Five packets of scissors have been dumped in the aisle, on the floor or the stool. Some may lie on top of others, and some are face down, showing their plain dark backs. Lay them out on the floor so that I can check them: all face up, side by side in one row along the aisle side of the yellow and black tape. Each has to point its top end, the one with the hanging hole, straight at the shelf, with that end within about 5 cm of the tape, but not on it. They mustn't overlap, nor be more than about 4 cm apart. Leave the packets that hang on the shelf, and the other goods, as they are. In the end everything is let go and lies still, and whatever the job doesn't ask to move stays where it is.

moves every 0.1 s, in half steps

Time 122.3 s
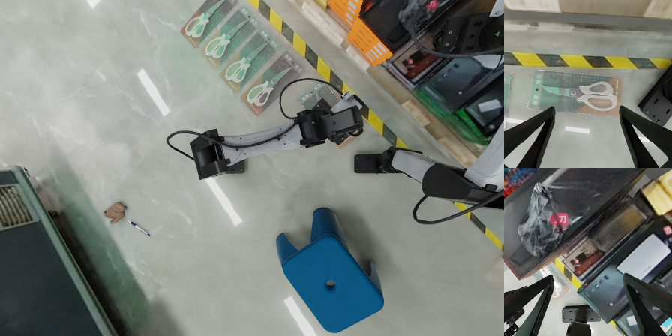C602 R589640317499590544600501501098 L534688284536588532574495433093

L475540497433394510505
L475540497435392513500
L473540495438390517500
L470542494443390520500
L466544493446388523500
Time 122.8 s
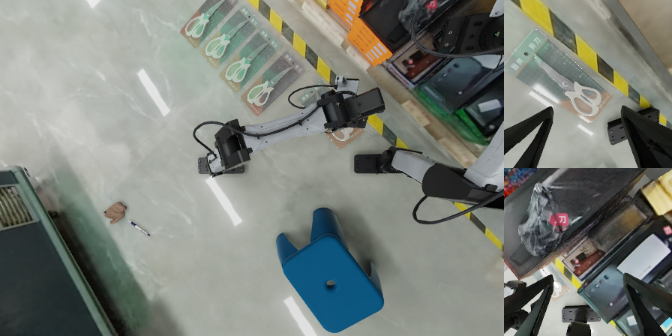C602 R589640317499590544600501501098 L539689288523595520597479490096

L463546491448392527500
L459546490451394530500
L457550488457402529500
L454550485461408530500
L449566482468430531500
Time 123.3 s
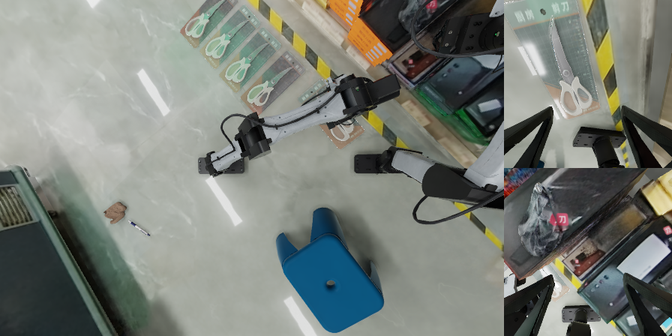C602 R589640317499590544600501501098 L542692290513599510590484541096

L454578483472446530500
L451586481477464527500
L456584485482476524500
L458566486486482521500
L469548490489486515500
